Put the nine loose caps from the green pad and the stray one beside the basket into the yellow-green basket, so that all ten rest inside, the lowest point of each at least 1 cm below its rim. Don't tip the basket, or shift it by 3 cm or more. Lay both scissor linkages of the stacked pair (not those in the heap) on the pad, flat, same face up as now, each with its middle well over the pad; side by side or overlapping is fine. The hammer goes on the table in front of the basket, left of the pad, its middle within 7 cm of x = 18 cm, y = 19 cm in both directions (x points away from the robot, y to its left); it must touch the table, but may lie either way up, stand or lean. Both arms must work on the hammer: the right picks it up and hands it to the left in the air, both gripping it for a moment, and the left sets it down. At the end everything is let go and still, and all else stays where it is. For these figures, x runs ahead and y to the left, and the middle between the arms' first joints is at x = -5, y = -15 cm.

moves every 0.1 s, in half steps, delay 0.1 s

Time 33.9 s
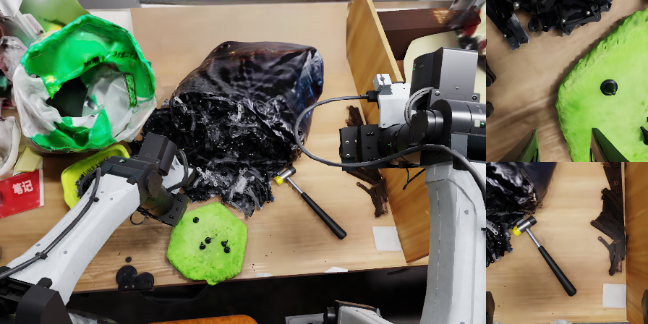C561 R556620328497589546600500507098 L465674318502600506591501458036

L545562491486524512500
L517562492493510509500
L498544496499504508500
L492536483495502509500
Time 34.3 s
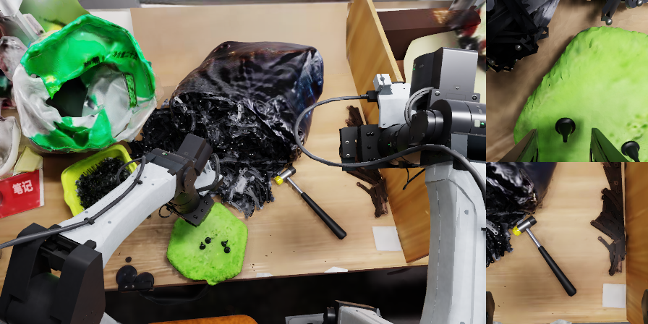C561 R556620328497589546600500507098 L475681319500600501584501446036

L491530479493502511500
L490528481493502509500
L492528481493502509500
L492528481493502509500
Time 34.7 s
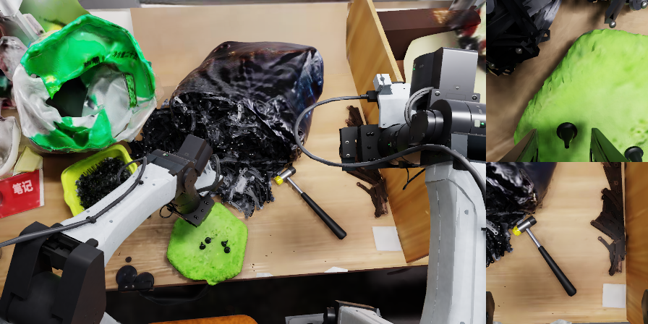C561 R556620328497589546600500507098 L475682319499600501584501446036

L494522483493502507500
L495512489
L497504496
hold
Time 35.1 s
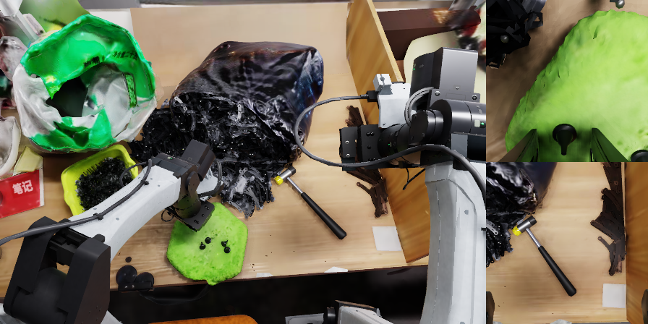C561 R556620328497589546600500507098 L474685317496600498584502445036

hold
hold
hold
L500500500500500500476
L500500500500500500476
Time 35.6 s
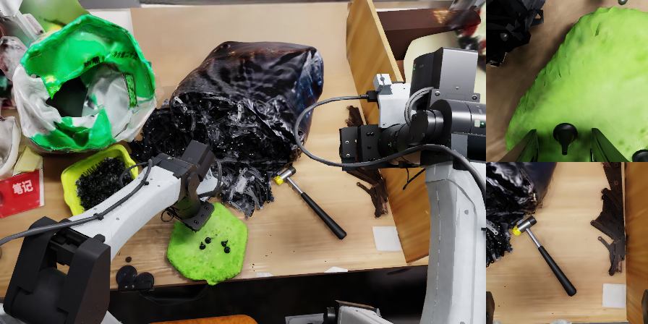C561 R556620328497589546600500507098 L474685317496600498584503445036

L502500500500500500489
hold
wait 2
L503470508
L502440518
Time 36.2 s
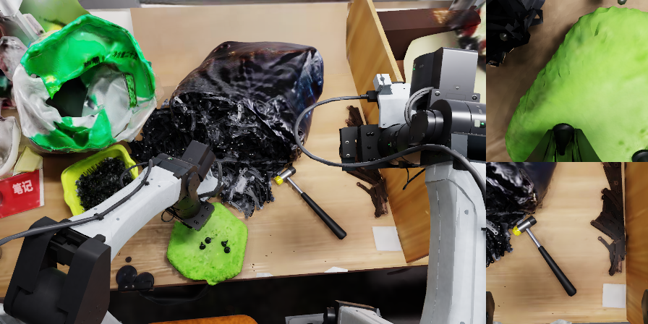C561 R556620328497589546600500507098 L474685317495600498584503445014

L459422539510516501500
L416420560522530501500
L362440556529554508500
L338448555539572513500
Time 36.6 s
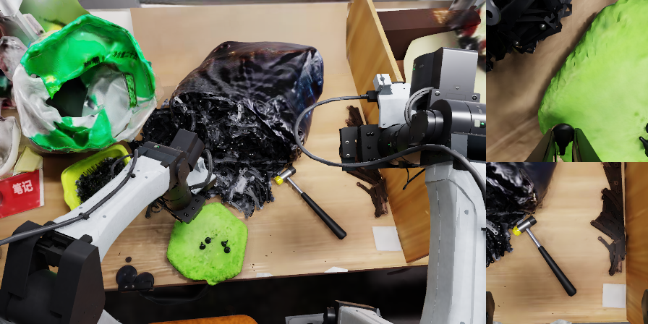C561 R556620328497589546600500507098 L466678320494600499580504440014

L329464544540588519500
L325478529533596524500
L328484523527594523500
L334484524525590523500
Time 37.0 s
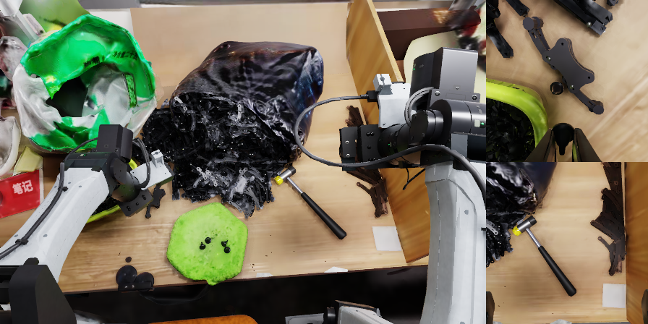C561 R556620328497589546600500507098 L438675327491597523557524421014

L354490525518572514500
L370500524509554507500
L416524530506538501500
L451532536510528501500
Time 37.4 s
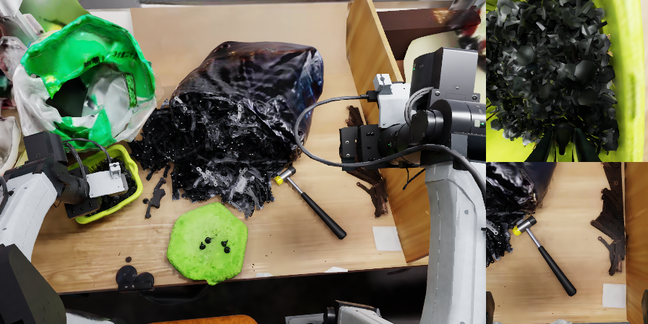C561 R556620328497589546600500507098 L412677328491595530532531411014

L484516528510520499500
L494502515506512497500
L495494505506506497500
L495492505506504497500
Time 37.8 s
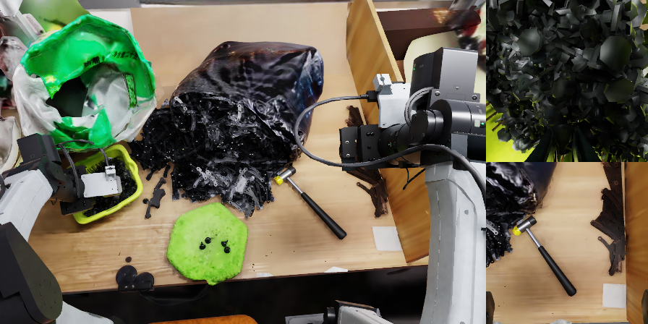C561 R556620328497589546600500507098 L408682331492594533523534409014

L495492505504502497500
L496492503505502495500
L496492503
L498492504
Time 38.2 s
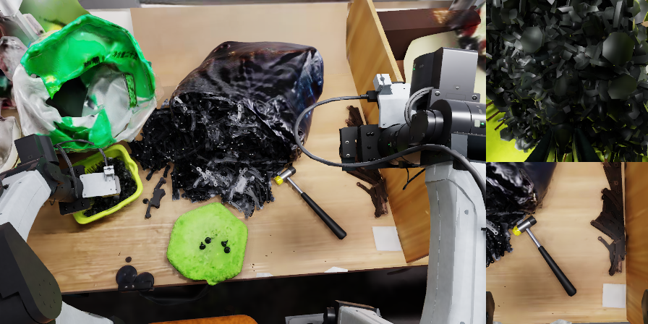C561 R556620328497589546600500507098 L408681331494594534523535409014

L500494504
L500494504
L498494504
L498494504
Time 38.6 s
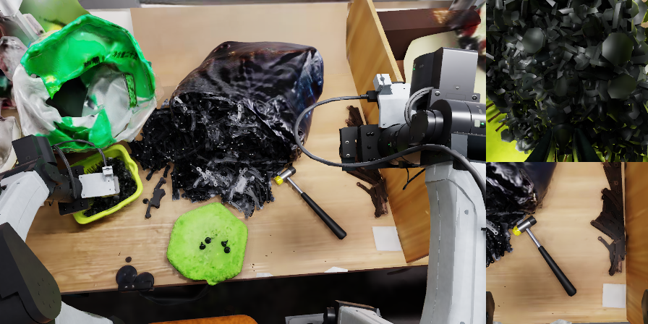C561 R556620328497589546600500507098 L408681331495594535523535409014

L498494504
L498494504
L498496502
hold
hold
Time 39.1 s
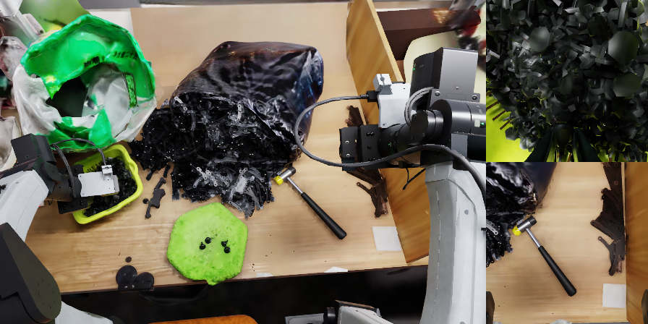C561 R556620328497589546600500507098 L408681332495593536522536409014

hold
L503470494500498502523
L505442489500498502523
L550432472498488502511
L589432461498476502500
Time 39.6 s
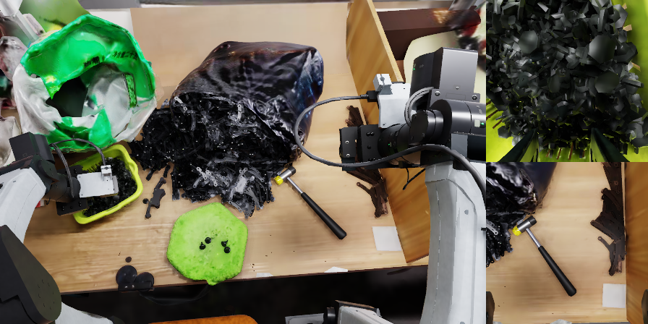C561 R556620328497589546600500507098 L409677329497595532524531408036

L632462444488456497500
L650502424479438491500
L652530412469420488500
L646532411467408490500
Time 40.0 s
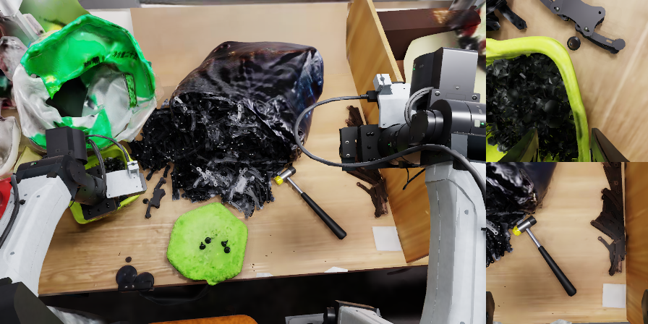C561 R556620328497589546600500507098 L428669323496596528533527410036

L643528415469406492500
L643526417472406495500
L639528420478418497500
L635534420482432498500
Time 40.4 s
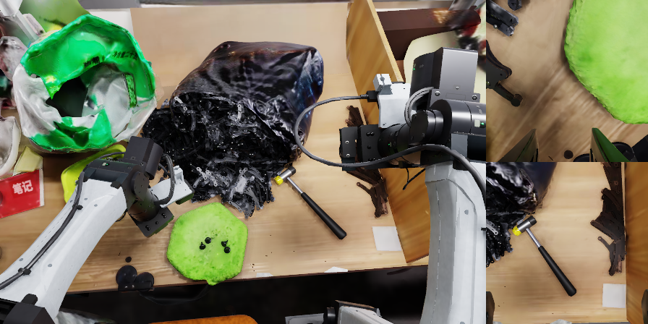C561 R556620328497589546600500507098 L459671311496600507567507426036

L611552429486450500500
L589566434488464503500
L546574457492474503500
L516574470493482505500
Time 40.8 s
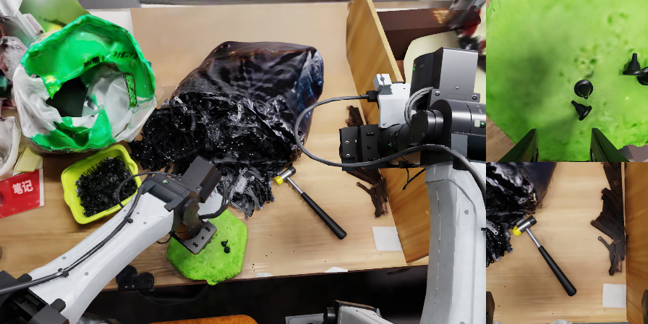C561 R556620328497589546600500507098 L478677303497600501579503439036

L495552477495488505500
L492534479495494505500
L494520483497496506500
L496518485
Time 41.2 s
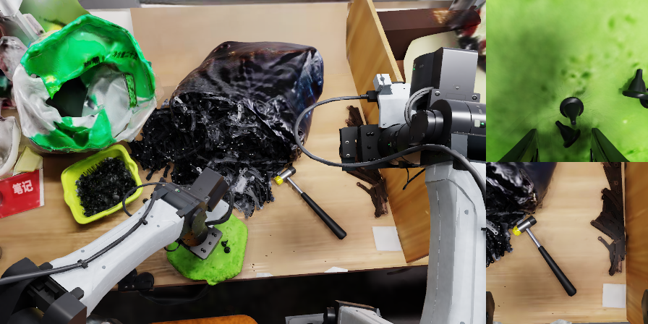C561 R556620328497589546600500507098 L479683302497600500583502445036

L496518485
L496518485
L494514487
L495508493
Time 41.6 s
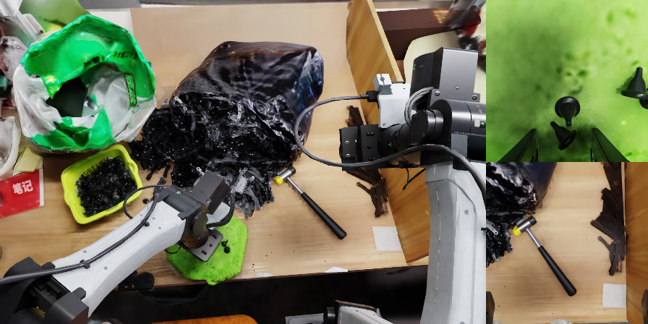C561 R556620328497589546600500507098 L479684301497600499584502445036

L496504498
hold
hold
hold
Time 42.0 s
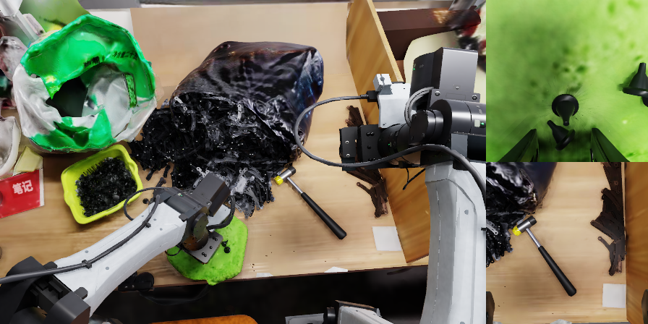C561 R556620328497589546600500507098 L479685300496600498584503445036

hold
hold
L500500500500502500474
L500500500500502500474
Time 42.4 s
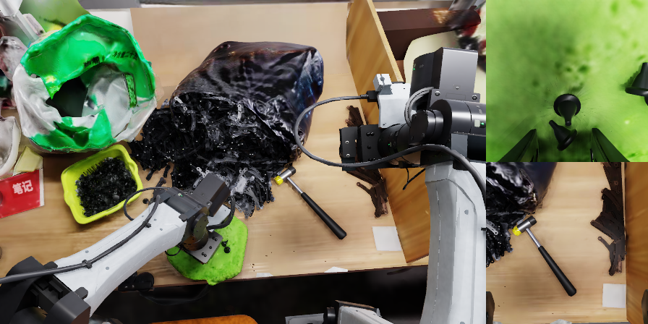C561 R556620328497589546600500507098 L479685300495600499584503445029

L500500500500502500488
hold
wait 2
L503468510
L504434521
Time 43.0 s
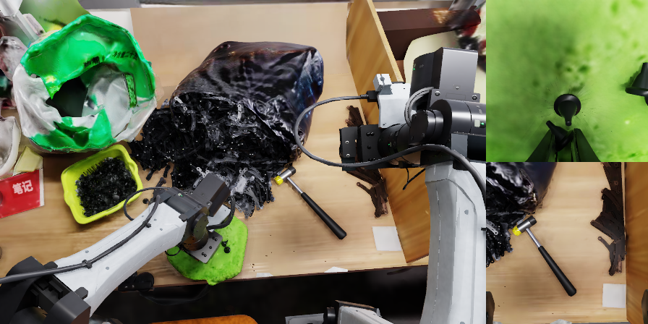C561 R556620328497589546600500507098 L479685300495600499584503445013

L461420554512516501500
L417422589528532503500
L365444596539552511500
L345454598546572518500
